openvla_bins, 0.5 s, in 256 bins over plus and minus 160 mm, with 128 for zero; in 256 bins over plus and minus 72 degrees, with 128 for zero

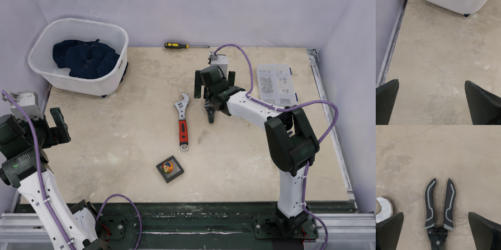R 92 -133 1069, 0 -42 91, 100 3 1, 87. L -401 10 818, -17 -49 85, 98 -17 10, 88. Camera 962, 1 -49 -87

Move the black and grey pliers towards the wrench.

126 129 128 127 128 128 255 128 128 128 128 128 128 255
